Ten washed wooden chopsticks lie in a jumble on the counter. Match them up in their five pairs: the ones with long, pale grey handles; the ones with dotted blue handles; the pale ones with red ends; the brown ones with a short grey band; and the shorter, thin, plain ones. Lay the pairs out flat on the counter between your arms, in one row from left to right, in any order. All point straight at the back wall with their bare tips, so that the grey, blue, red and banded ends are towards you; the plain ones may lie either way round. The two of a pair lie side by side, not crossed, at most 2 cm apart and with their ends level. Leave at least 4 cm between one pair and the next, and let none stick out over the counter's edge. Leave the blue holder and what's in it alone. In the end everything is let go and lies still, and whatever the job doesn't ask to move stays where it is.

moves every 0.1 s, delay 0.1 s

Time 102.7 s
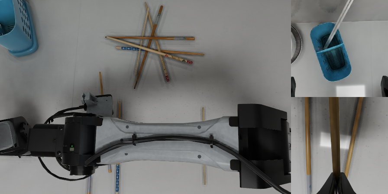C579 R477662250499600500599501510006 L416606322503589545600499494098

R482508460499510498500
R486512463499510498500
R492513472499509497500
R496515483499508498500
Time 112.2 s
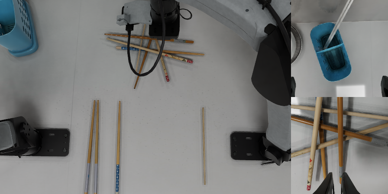C579 R513662319507600497506502600012 L416606322503589545600499494098

R500504507
R500501508
R500500508
R500499507
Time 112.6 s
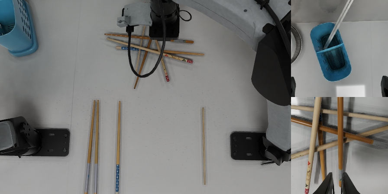C579 R513663319507600497505502600012 L416606322503589545600499494098

R501499507
R501499507
R501499506
R501499506
R501499506
R501498506
R501498506
R501498506501500503506
R501498506502500505506
R501498505502500510500
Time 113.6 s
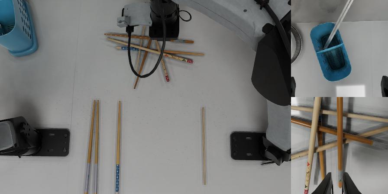C579 R513664319507600498505502600015 L416606322503589545600499494098

R499496505502500516500
R496493507503500519500
R490491510505500520500
R487496511506499516500
